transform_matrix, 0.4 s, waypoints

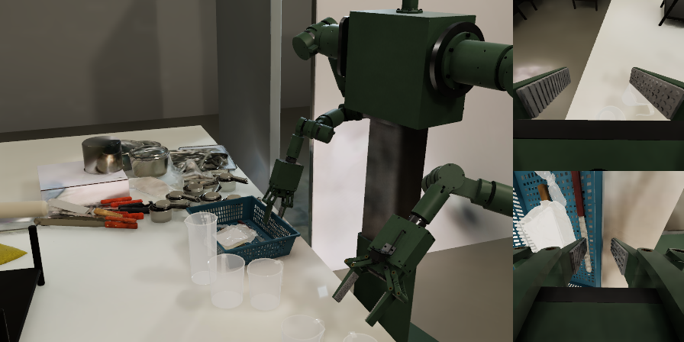R 278 -327 61, 31 -3 -95, -94 11 -31, 40. L 584 421 239, 74 2 -68, 1 -100 -1, 85. Base. Camera 1214 1091 862, -49 -80 -34, -85 52 0
right matrix: -0.111 -0.945 0.308 0.278 -0.994 0.105 -0.034 -0.327 0.000 -0.310 -0.951 0.061; gripper: 0.040
left matrix: 0.677 0.011 0.736 0.584 -0.001 -1.000 0.015 0.421 0.736 -0.011 -0.677 0.239; gripper: 0.085
base: 0.000 0.000 0.000

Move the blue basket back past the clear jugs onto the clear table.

right matrix: -0.114 -0.944 0.310 0.279 -0.993 0.108 -0.036 -0.327 0.001 -0.312 -0.950 0.061; gripper: 0.000
left matrix: 0.677 0.010 0.736 0.584 -0.002 -1.000 0.015 0.422 0.736 -0.012 -0.677 0.239
base: 0.000 0.000 -0.001
